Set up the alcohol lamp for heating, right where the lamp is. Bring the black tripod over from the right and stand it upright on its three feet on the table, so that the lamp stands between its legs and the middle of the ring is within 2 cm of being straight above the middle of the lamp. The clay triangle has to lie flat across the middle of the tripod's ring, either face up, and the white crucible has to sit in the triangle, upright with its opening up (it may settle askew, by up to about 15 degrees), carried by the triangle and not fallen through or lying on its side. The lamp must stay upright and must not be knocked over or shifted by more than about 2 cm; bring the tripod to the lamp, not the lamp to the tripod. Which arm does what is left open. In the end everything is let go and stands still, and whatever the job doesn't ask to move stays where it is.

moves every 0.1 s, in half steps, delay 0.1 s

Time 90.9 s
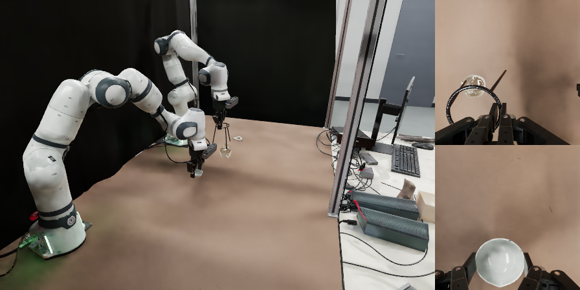C525 R473685559497600503455502411067e401556486 L505640615502600502455503411009e428531697

R548544506491504494490 L499474560495506505491
R541534492492504492490 L494478540495506505490
R537526485492504492490 L493478535495506505491
R534520482492504492490 L492480531495506505490
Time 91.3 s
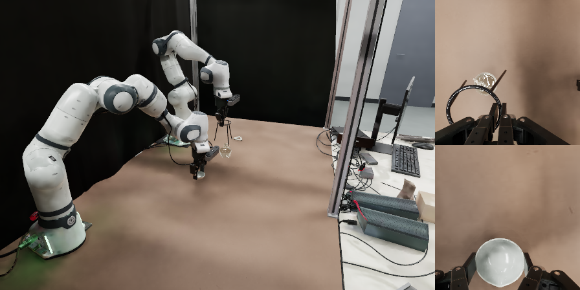C525 R475691563496600503455501411067e405562490 L507639623502600503456503410009e424531700

R532516481492504492490 L492482531495506505491
R532516481492504490490 L492484529495506505491
R532516481492504490490 L492484525493506502491
R532516481492504490490 L491484520493506502491
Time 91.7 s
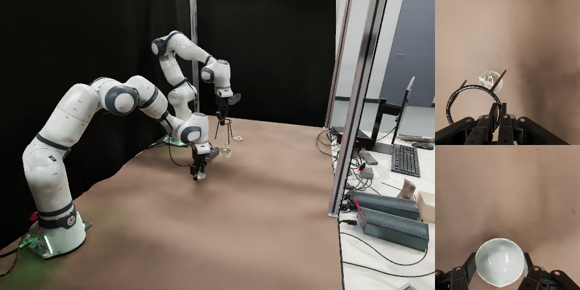C525 R475692563495600503455501411067e405563490 L508639628501600503456503410009e422532701

R533516484492504490490 L491486518493506502491
R533516484492504490490 L491490510495508503491
R533516484492504490490 L490496506495508503491
R533514484492504490490 L490496499493508502491
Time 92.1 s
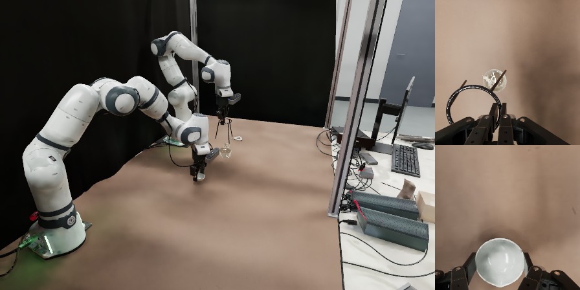C525 R475693563495600503455500411067e406563490 L508640631501600503456503410009e421532702

R533512484492504490490 L491494496493506502491
R533510484494504490490 L493490494493506502490
R533510484494504490490 L494486492492506500491
R534510482494504490490 L496486491492506500491
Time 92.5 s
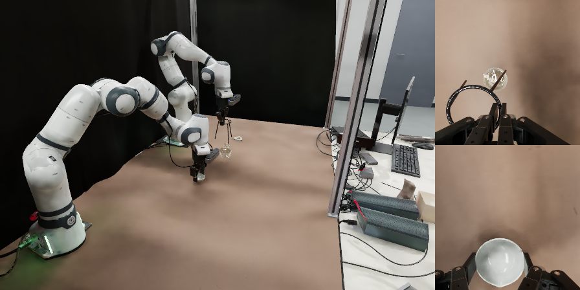C525 R475694563495600502455500411067e406564491 L508641632500600504456503410009e421532702

R531508485494504490490 L494486490492506500491
R523508490496502493490 L496488493494506500491
R511504497 L497490497496504501491
L496494499
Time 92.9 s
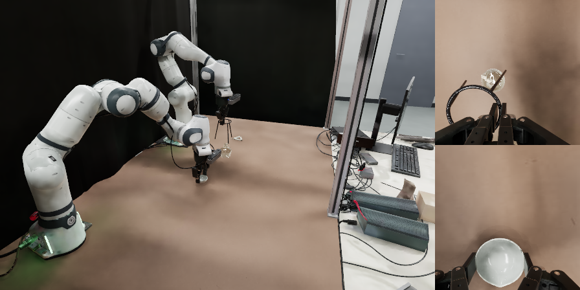C525 R479695561499600500453499411067e406565491 L508639631500600501454501411009e420533703

hold
hold
hold
hold
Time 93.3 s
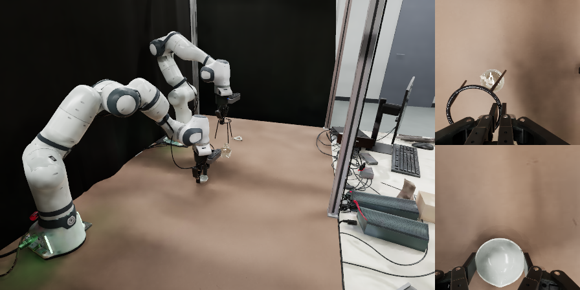C525 R479695562500600499454499411067e406565491 L507639631500600500453500412009e419533703

hold
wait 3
R501500498502500501522 L502510499
R501500498502500501522 L505520497
R499482498500500500522 L509534496
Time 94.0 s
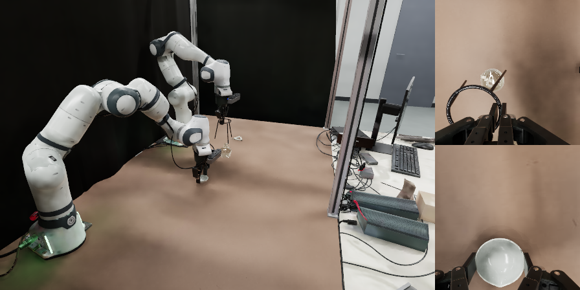C525 R479695561500600499454499411070e406565491 L507639631500600500453500412009e419533703

R499464498500500500516 L512546495
R495440486 L517556490
R490418475 L518564488
R478414449 L516568486
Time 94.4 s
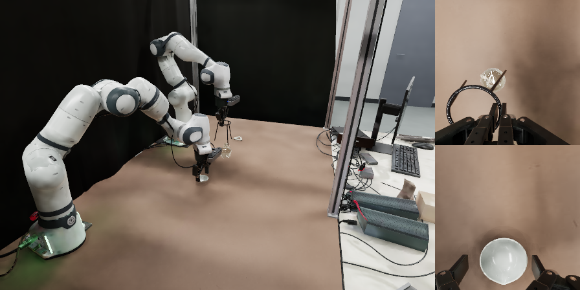C525 R480692562501600500453501412088e406564491 L507643632500600500454500411009e420532702

R466418425 L514570485
R455434404 L512570485
R448446391498498506500 L512568487
R445458387498496506500 L510566486
